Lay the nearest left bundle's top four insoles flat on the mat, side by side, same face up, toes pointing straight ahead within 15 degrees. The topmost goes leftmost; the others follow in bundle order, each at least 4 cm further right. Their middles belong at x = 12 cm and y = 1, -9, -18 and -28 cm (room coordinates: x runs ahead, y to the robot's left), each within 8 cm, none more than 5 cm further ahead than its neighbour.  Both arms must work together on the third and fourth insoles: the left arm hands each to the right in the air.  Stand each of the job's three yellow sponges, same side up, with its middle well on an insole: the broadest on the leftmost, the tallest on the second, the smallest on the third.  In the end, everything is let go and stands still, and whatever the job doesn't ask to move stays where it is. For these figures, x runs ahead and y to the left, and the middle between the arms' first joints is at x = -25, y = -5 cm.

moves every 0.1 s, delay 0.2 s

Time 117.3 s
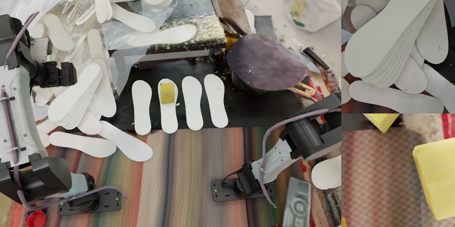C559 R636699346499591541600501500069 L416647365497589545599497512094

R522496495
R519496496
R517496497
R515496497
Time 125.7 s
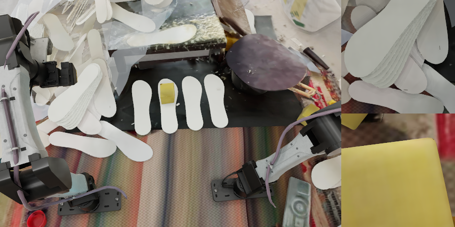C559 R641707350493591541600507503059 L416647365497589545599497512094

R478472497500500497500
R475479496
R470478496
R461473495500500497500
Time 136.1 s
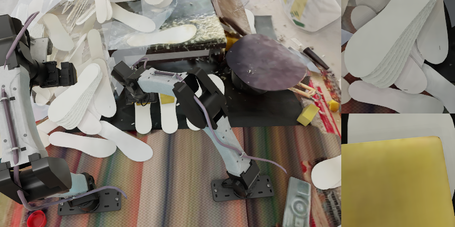C559 R473718398498591541599497512074 L416647365497589545599497512094

R499495500
R499495501
R498484502502500503500
R497473503503500505500
R502454502507501508500
R508436501511501511500
R520436499512503510500
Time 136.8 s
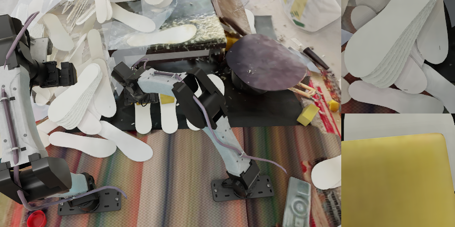C559 R474718397498591541599497512074 L416647365497589545599497512094

R529445497512504507500
R538464495510506503500
R544478494508507501500
R545480495508507500500
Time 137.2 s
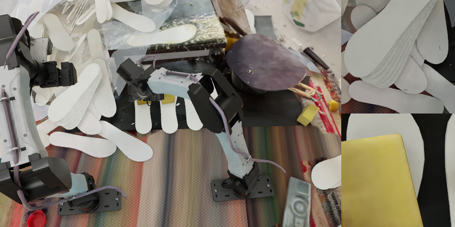C559 R481707394495587549600500510074 L416647365497589545599497512094

R544476496508507501500
R543474497509507502500
R543475496510507502500
R543478495510507502500
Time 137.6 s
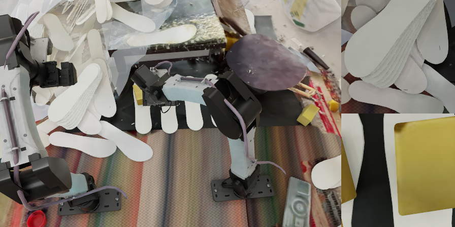C559 R496707390502585553600496503074 L416647365497589545599497512094

R543480494509506501500
R544481495509506501500
R543481495509506500500
R543481494510505500500
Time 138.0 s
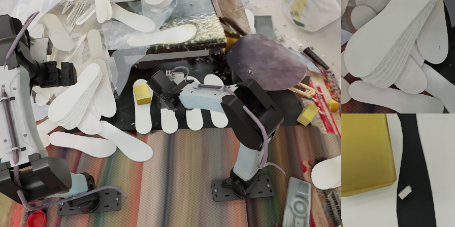C559 R510706386507581558600495496074 L416647365497589545599497512094

R543482494510505500500
R543484494509505499500
R543485494509504499500
R543486493509504499500
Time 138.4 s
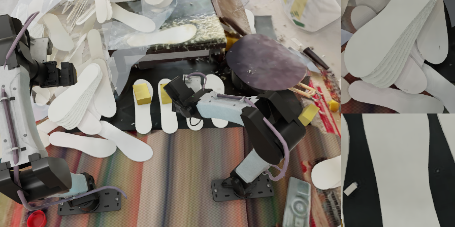C559 R524704383512577563599493489074 L416647365497589545599497512094

R543486492509504499500
R542487492509504499500
R543488492509503498500
R542489492509503498500
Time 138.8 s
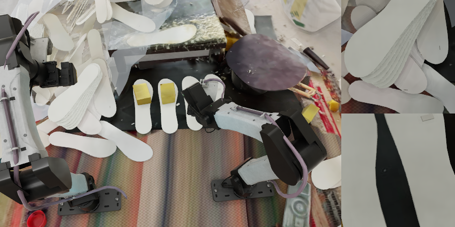C559 R538703379518572567598493482074 L416647365497589545599497512094

R542490492509503498500
R541491492508502498500
R540493491507501498500
R537494491507500498500
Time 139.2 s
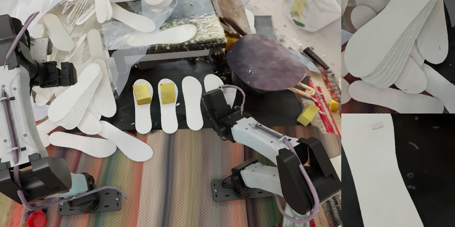C559 R554702375525566571596492474074 L416647365497589545599497512094

R535496491507498498500
R533497492507497499500
R532498492507496499500
R530499493507495499500
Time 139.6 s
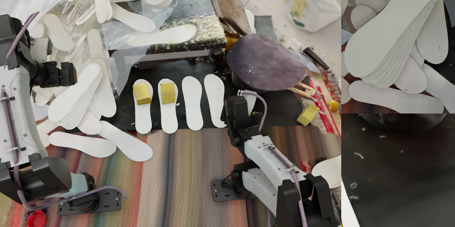C559 R570702371533560573593492465074 L416647365497589545599497512094

R528499494507494498500
R527500495507493498500
R526500497507492498500
R524500497508491498500
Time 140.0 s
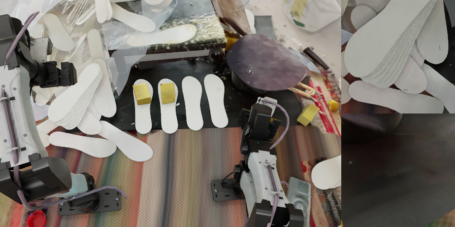C559 R585703366541553574590492456074 L416647365497589545599497512094

R522502498508490498500
R522505498507489499500
R521506498507489499500
R521506499507489499500
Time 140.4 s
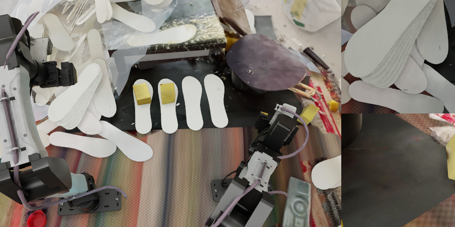C559 R600703363546546576587493451074 L416647365497589545599497512094

R520505500508490499500
R519504500508491500500
R510499502507491499500
R510494505507491498500
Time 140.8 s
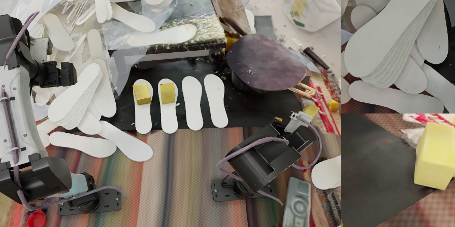C559 R612708359547542578586496450074 L416647365497589545599497512094

R514488507508492496500
R517488506507493496500
R516487506507494495500
R514486506507494494500
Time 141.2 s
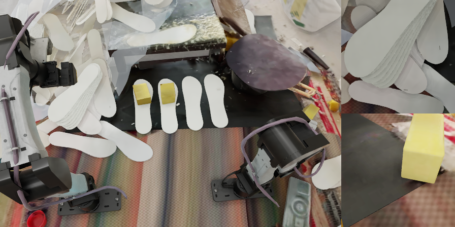C559 R616712358545541580587500451074 L416647365497589545599497512094

R512487506506494495500
R511487506506495495500
R511485506506495494500
R511487505505495495500
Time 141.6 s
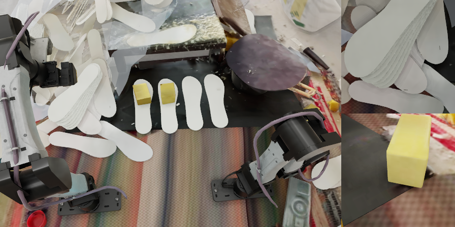C559 R619712358545538581587501451074 L416647365497589545599497512094

R511487505505496495500
R509486506505495495500
R506486506504495495500
R504486506504495495500
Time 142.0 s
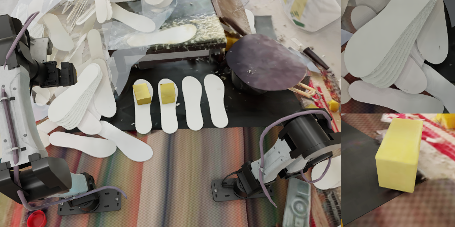C559 R622712357546536581587501451074 L416647365497589545599497512094

R503486506504496495500
R504486505504496495500
R503487505503496496500
R503488505503496496500
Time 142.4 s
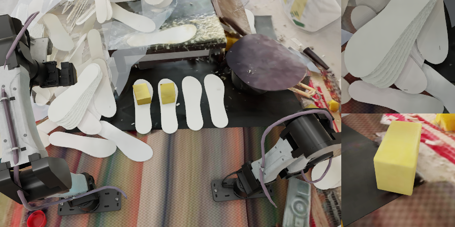C559 R622712358546535582587500451074 L416647365497589545599497512094

R503487505503496496500
R503486505504496496500
R503486505504496496500
R503487505504496496500
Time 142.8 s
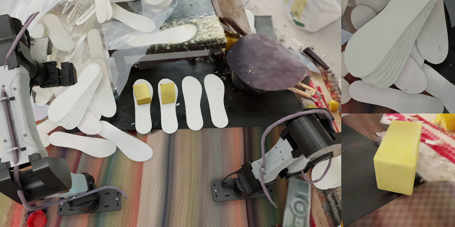C559 R622712358545536582587501451074 L416647365497589545599497512094

R503487505503496496500
R503487505503496496500
R503487505503496496500
R504485505504496495500
R504485505504496495500
R504486505504496495500
R504486505504496495500
R503486505503496496500
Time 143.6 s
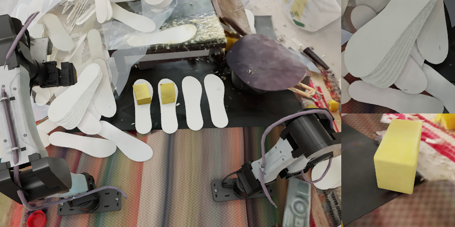C559 R622712358545536582587501451074 L416647365497589545599497512094

R503487505503496496500
R504486505504496495500
R505484506504496494500
R504485505504496495500
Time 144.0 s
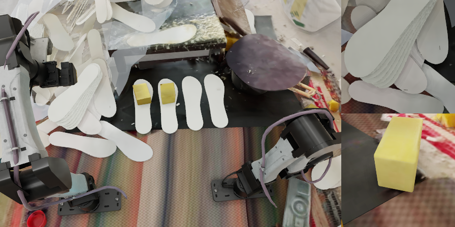C559 R622712357545536581587501451074 L416647365497589545599497512094

R503486505503496496500
R503487505503496496500
R504486505504496496500
R504484506504496495500
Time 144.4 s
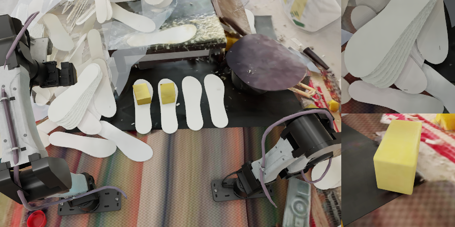C559 R622713357545537581587501451074 L416647365497589545599497512094

R504484506504496495500
R510489518504497495500
R516492529504497494500
R516496528503498496500
R515497524502501498500
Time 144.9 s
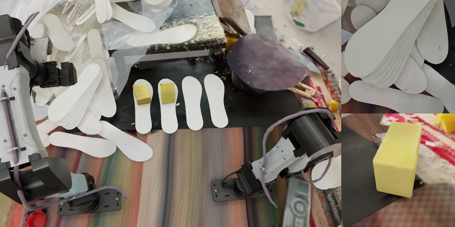C559 R624712361545534583588499453074 L416647365497589545599497512094

R515495522503502498500
R516494523503501497500
R515494520503501498500
R513492517503501497500
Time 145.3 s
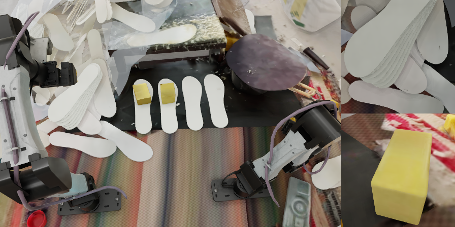C559 R627715367545535582588499452074 L416647365497589545599497512094

R511491515504501497500
R510491514504500497500
R509491514503500498500
R509490514503499497500
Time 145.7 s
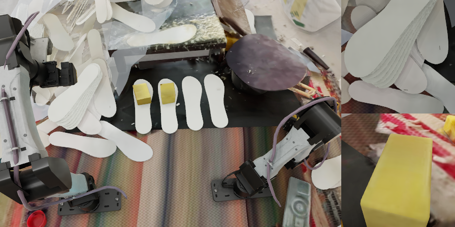C559 R629717370547535581587499450074 L416647365497589545599497512094

R509490515504499497500
R507492512503499498500
R505490510503499498500
R505488509504498498500
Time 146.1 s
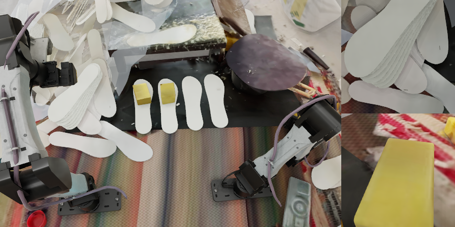C559 R630718373548536580586499449074 L416647365497589545599497512094

R504487508504498498500
R504488508504498498500
R504488508503498497500
R504488508503498497500
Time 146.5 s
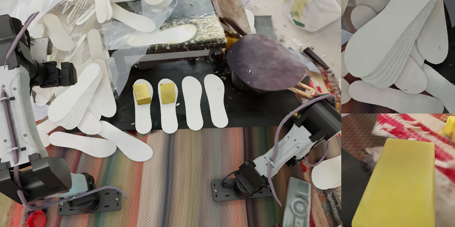C559 R630718373548535580586499449074 L416647365497589545599497512094

R504488508503498497500
R504488508503497497500
R503488508503497497500
R503488508504497497500
R504488508503497497500
R504488508503498497500
R504488507503498497500
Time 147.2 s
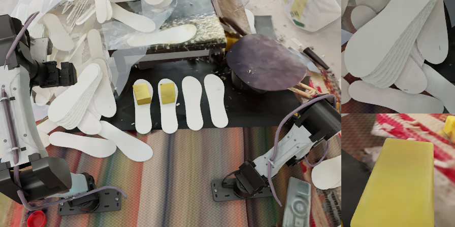C559 R631718373548535580586499449074 L416647365497589545599497512094

R504488507503498497500
R503487508503497497500
R503488508503497497500
R503487508504497497500
R504487508504497497500
R504488508503497497500
R504488507503498497500
R504487508503498497500
R504488507503498497500
R504487508504497497500
R503487508504497497500
R503488508503497497500
R504488507503498497495
R504488507503498497495
R504487508503498497494
R504487508503497497494
R503487508504497497494
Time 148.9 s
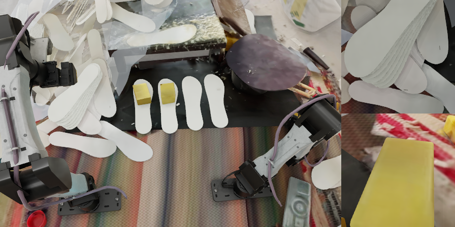C559 R631718373548536580586499449069 L416647365497589545599497512094

R503487508504497497494
R504487508504498497494
R504487507503498497494
R504487507503498497494
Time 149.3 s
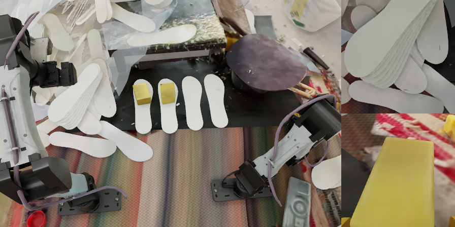C559 R631718373548536580586499449059 L416647365497589545599497512094

R504487508504497497494
R503487508504497497494
R503487508503497497494
R504488507503498497494
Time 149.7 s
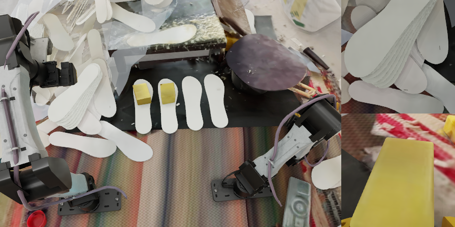C559 R631718373548536580586499449050 L416647365497589545599497512094

R504487507503498497494
R504487508503497497494
R503487508504497497494
R504487508504497497494
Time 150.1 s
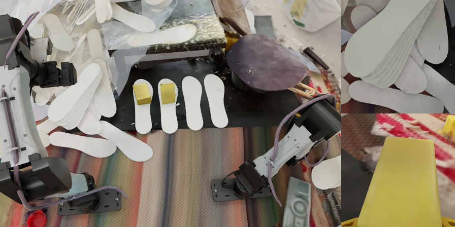C559 R631718373548536580586499449042 L416647365497589545599497512094

R504487507503498497494
R504487508503498497494
R504487508504498497495
R504487508504497497507
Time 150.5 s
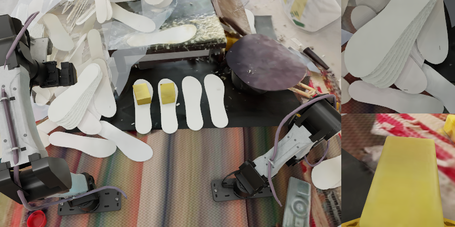C559 R631718373548536580586499449039 L416647365497589545599497512094

R499482499504497497500
R494477490503497497500
R484470481503497497500
R479464476504496496500
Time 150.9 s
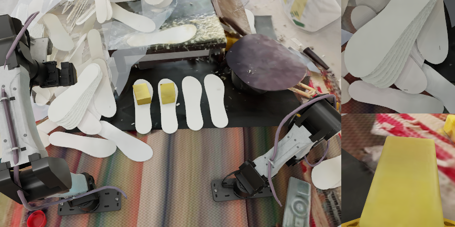C559 R630718371548537580585500448038 L416647365497589545599497512094

R476461476504494495500
R470464483503492495500
R464464490504490494500
R461465494504489493500
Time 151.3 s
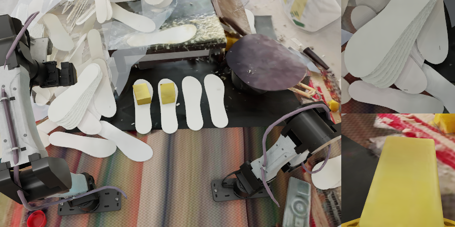C559 R622711361549539578585502447038 L416647365497589545599497512094

R459469497503488494500
R458468501503488493500
R457469504503488493500
R470474505504490493500
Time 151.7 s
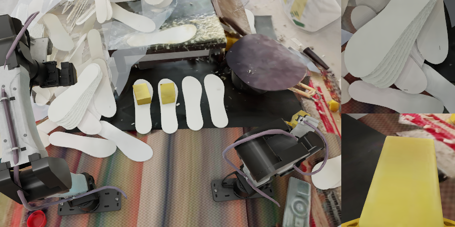C559 R609705358543541581588502452038 L416647365497589545599497512094

R473477506504492493500
R466484505502492497500
R460479506503492496500
R476479505505496495500
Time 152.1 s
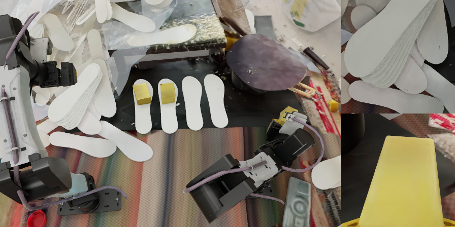C559 R597702359535541584592500462038 L416647365497589545599497512094

R478480508504497496500
R473484510503497498500
R465481512504496498500
R481478508506500498500
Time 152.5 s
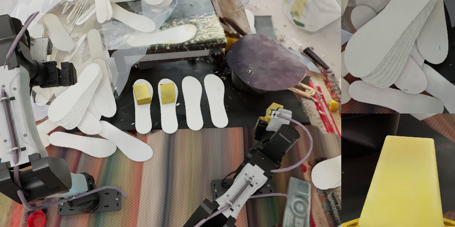C559 R585700362526542587596498472038 L416647365497589545599497512094

R485479509506503499500
R480479513506502499500
R470479517506499500500
R485482511505503500500
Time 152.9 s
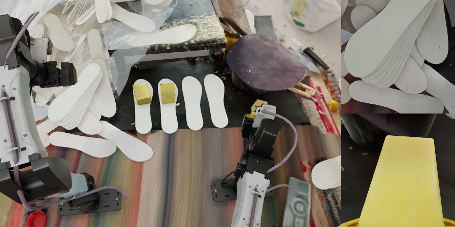C559 R573699367520541589598496480038 L416647365497589545599497512094

R487482513505504501500
R481479519507502501500
R470483522505498502500
R482484516504501502500
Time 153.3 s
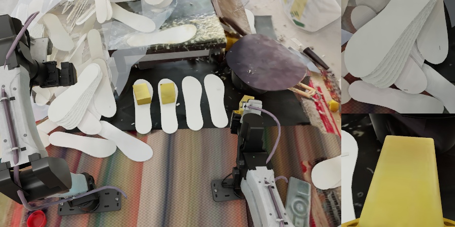C559 R565700371516541590599495484038 L416647365497589545599497512094

R481483518506501503500
R475481524508499503500
R466485528506496503500
R477487520504498503500
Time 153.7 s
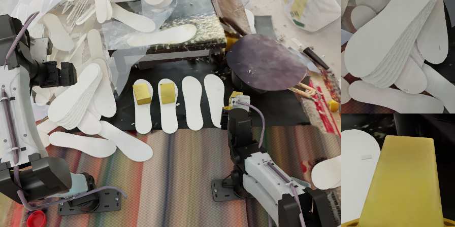C559 R556700376513541590599495488038 L416647365497589545599497512094

R476486522505498503500
R470483527507497504500
R462484532507495504500
R473487522505496504500
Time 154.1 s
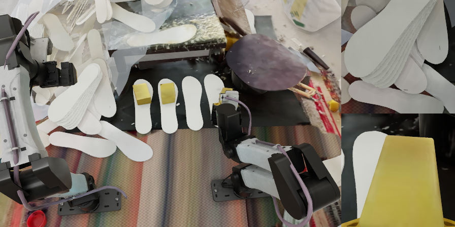C559 R548702383510542590599493492038 L416647365497589545599497512094

R473486523506496504500
R468486526506495504500
R459488531506494504500
R470487523505495504500
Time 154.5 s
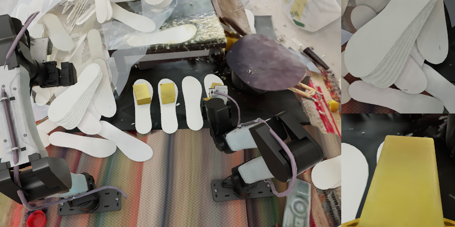C559 R540704389506541591600493496038 L416647365497589545599497512094

R471492522505495504500
R469496524506495504500
R463501526505494504500
R472497520504495503500
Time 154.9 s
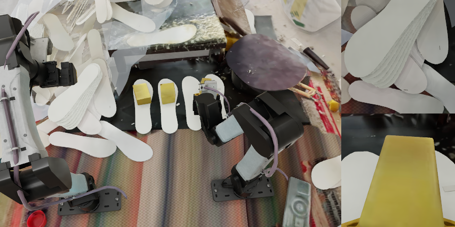C559 R532706396501539592600494501038 L416647365497589545599497512094

R481499514504496503500
R486500511505497503500
R488505508504497502500
R488505507503497502500
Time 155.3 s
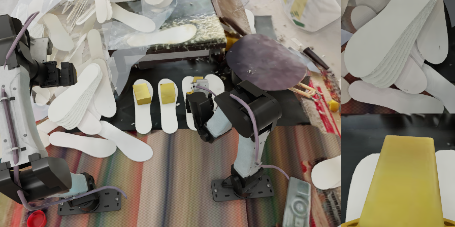C559 R527711399499538592600495503038 L416647365497589545599497512094

R489501507503497502500
R489498508503497502500
R489496508504497503500
R489495508504497503500
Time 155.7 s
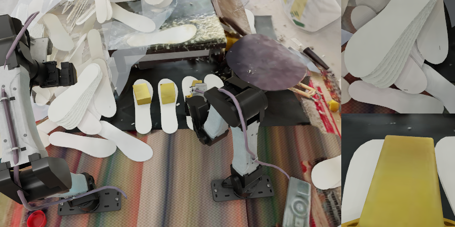C559 R527717399499539592600495503038 L416647365497589545599497512094

R489497508503497502500
R489497508503497502500
R489496507503497502500
R490496505502497501500
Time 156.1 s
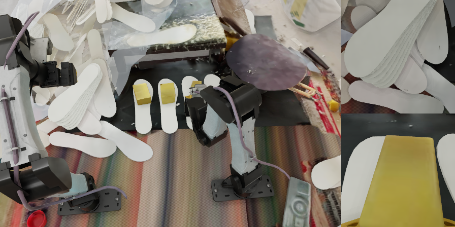C559 R526718400499537593600496503038 L416647365497589545599497512094

R491496504501497501500
R491495504501497501500
R491495504501497501500
R491495504501497501500
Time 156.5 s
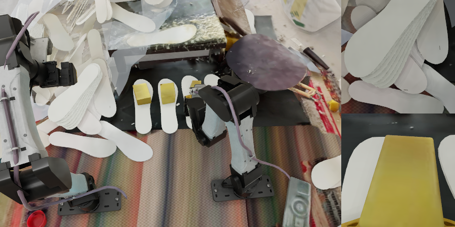C559 R526718401499536593600496503038 L416647365497589545599497512094

R491495504501497501500
R491495504501497501500
R491495504501497501500
R493496503501497501500
R494496502501497501500
R495496502
R496496502
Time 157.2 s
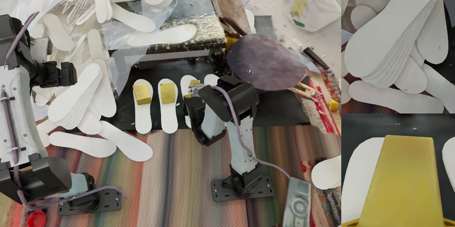C559 R525718401498536593600496503038 L416647365497589545599497512094

R496496502
R496496502
R496496502
R496496502
R496496502
R496496502
R497496502
R498496502
R499496501
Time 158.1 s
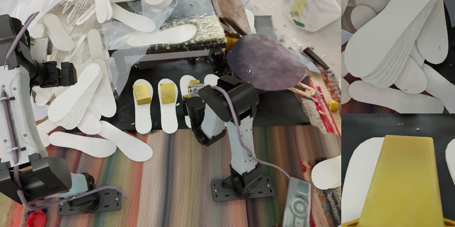C559 R525718401497536593600496505038 L416647365497589545599497512094

R500496501
R500496501
R500496501
R500496501501501501522
R500496501501501501522
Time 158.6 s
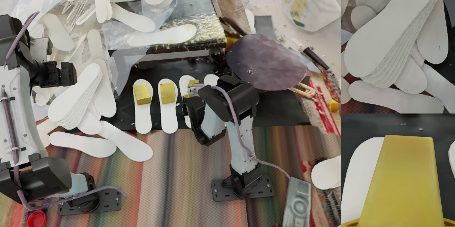C559 R524718401496536593600496506038 L416647365497589545599497512094

R500496502501500501511
R500496501
R500496501
R501496502
